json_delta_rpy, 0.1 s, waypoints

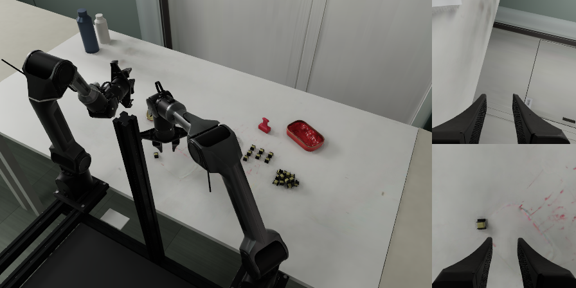R 233 142 59, 14 11 -98, 58 -82 -1, 32. L 363 376 173, 93 32 -17, 10 23 97, 33. Camera -400 -388 925, 60 33 -72, 49 -87 0

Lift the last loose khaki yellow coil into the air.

{"right": {"position": {"x": -17.0, "y": 26.2, "z": -3.7}, "rotation": {"roll": 0.8, "pitch": 0.1, "yaw": 3.6}, "grip": 0.33}, "left": {"position": {"x": -0.1, "y": -0.2, "z": -1.0}, "rotation": {"roll": 0.1, "pitch": -0.2, "yaw": 0.1}, "grip": 0.34}}
